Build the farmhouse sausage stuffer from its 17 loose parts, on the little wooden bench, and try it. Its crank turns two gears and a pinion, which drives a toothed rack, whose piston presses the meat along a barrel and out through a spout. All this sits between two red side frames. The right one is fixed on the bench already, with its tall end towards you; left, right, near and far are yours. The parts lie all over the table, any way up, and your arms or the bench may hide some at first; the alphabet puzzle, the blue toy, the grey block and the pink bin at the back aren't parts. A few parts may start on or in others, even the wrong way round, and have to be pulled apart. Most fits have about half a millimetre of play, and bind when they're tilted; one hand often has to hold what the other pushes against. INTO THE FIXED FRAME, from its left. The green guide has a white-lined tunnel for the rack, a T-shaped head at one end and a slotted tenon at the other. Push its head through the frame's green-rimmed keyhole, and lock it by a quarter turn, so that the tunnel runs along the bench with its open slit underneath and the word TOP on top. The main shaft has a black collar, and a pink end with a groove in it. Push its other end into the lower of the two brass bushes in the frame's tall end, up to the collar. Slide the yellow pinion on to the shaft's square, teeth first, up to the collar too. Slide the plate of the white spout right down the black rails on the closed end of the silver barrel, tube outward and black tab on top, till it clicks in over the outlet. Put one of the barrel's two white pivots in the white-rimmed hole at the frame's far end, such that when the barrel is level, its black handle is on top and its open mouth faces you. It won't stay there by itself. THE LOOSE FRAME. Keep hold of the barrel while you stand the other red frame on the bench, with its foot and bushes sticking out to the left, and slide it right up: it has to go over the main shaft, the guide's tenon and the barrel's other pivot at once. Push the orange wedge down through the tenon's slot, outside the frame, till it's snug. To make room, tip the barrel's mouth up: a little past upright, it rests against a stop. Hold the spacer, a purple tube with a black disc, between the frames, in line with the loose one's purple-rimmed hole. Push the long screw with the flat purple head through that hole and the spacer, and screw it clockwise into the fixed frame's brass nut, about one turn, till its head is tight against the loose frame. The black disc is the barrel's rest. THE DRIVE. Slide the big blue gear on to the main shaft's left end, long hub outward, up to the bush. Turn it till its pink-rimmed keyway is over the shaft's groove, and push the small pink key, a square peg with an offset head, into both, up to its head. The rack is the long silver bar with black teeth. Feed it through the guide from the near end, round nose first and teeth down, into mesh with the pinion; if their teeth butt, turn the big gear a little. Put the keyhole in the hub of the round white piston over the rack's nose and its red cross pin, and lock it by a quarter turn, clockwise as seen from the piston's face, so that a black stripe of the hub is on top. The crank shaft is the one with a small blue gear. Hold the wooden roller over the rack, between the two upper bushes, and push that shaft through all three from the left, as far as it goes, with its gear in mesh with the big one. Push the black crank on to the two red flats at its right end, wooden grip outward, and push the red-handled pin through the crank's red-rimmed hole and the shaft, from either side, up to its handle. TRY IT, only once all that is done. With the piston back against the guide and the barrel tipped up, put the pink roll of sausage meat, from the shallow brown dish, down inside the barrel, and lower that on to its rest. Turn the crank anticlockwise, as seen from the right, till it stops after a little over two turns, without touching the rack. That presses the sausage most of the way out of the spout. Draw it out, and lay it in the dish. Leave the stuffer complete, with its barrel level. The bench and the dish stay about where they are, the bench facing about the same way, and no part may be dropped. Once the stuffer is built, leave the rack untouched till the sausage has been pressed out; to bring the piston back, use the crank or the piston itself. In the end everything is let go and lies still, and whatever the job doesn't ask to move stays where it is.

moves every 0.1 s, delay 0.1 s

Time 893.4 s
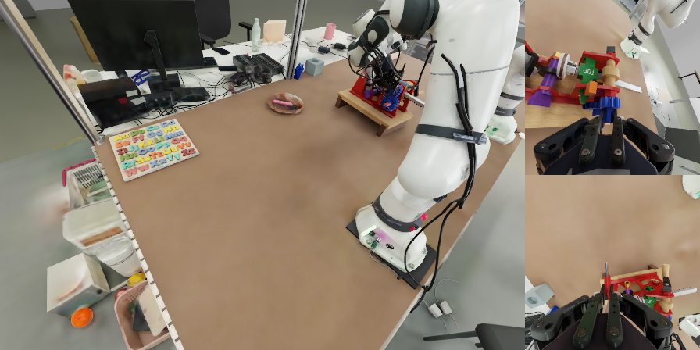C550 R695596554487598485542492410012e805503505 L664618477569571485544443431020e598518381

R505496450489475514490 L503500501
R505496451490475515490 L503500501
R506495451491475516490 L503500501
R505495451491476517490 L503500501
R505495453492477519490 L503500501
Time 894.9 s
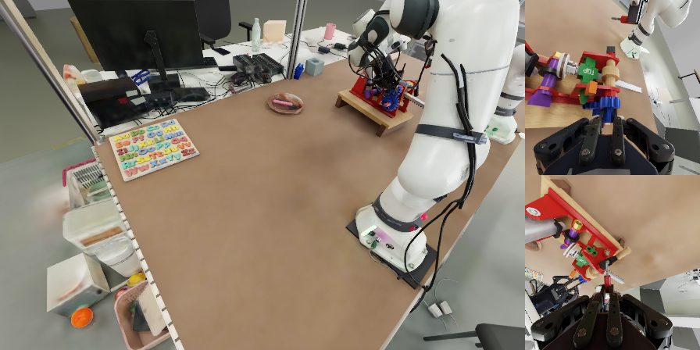C550 R706596501471576442595517476012e832503508 L664618477569571485544443431020e598518381

R498506473497486525490 L503500501
R496507479497488523490 L503500501
R494507486498491520490 L503500501
R492508494499494517490 L503500501
R489508499500496514490 L503500501
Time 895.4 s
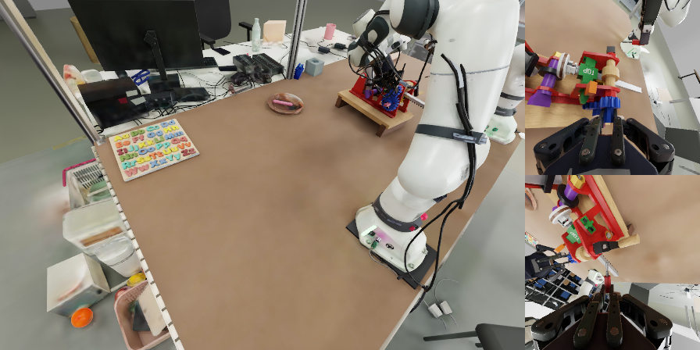C550 R709600487468564430591541496012e836505514 L664618477569571485544443431020e598518381

R488508503500498512490 L503500501
R487508505501499511490 L503500501
R486508507501500510490 L503500501
R486509507502500509490 L503500501
R486510508502500509490 L503500501
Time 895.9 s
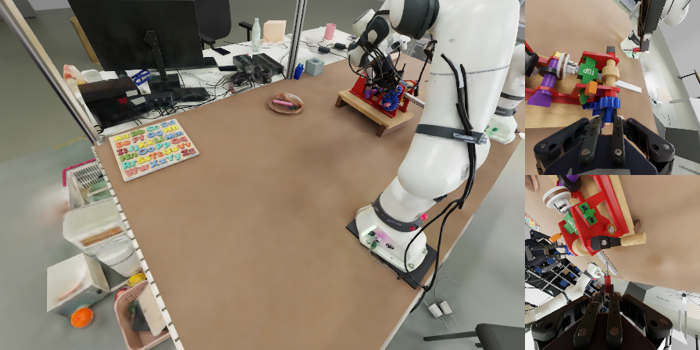C550 R710603483467559426586551502012e835505517 L664618477569571485544443431020e598518381

R485510509502501508490 L503500501
R484509511502502506490 L503500501
R484507513503503504490 L503500501
R484505514503504504490 L503500501
R483504514503504503490 L503500501
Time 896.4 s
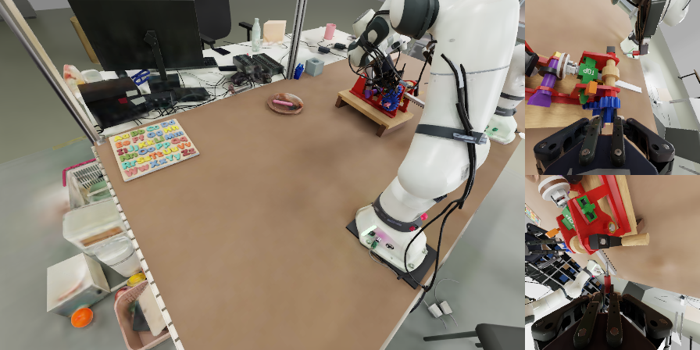C550 R711604482467556424584555504012e834505518 L664618477569571485544443431020e598518381

R483503514503504503490 L503500501
R483504514503504503490 L503500501
R483504514503504503490 L503500501
R483504514503504503490 L503500501
R483503514503504503490 L503500501
R483503514503504503490 L502500501
R486503512503503503490 L503500501
R486502510502503502490 L503500501
R487501510502503502490 L503500501
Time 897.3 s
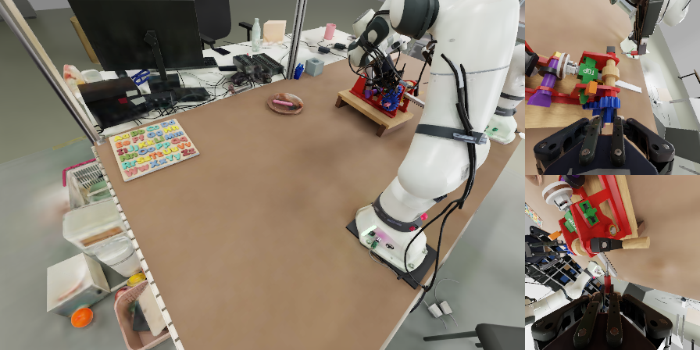C550 R710605483466557425583555504012e833505518 L664618477569571485544443431020e598518381

R487501510502503502490 L503500501
R487501510502503502490 L503500501
R487501510502503502490 L503500501
R488501510502503502490 L503500501
R488501510502502502490 L503500501
R488501509502502502490 L503500501
R488501509502502502490 L503500501
R488501509502502502490 L503500501
R488501510502503502490 L503500501
R488501510502503502490 L503500501
R488501510502503502490 L503500501
R488501510502503502490 L503500501
R488501509502502502490 L503500501
R490501508 L502500501
R492501505 L503500501
